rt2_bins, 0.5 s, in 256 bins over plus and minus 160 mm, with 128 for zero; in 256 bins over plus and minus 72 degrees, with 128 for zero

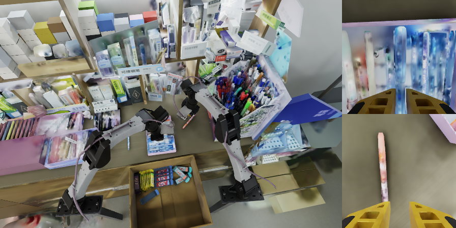R 453 -181 88, 8 12 -99, 66 74 14, 18. L 321 -12 63, 6 -25 -97, -100 -4 -6, 9. Camera -144 -43 997, 55 -3 -83, -7 -100 -1

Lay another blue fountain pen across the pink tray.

0 128 128 128 128 128 128 205 127 129 127 128 128 128 250
